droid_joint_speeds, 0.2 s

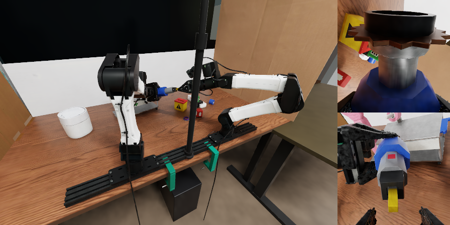R joints 26 36 29 -14 -12 18, 236 -94 246, 73 58 -36, 47 -81 -36, 37. L joints -24 86 43 20 32 -98, 346 -5 205, 49 -80 -34, 46 -9 88, 54. Camera -386 284 528, 77 -37 -51, -43 -90 0

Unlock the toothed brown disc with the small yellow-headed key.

[0.01, 0.15, -0.02, 0.21, 0.01, 0.01, 0.63, 0.00, 0.00, 0.00, 0.00, 0.00, 0.00, 0.56]
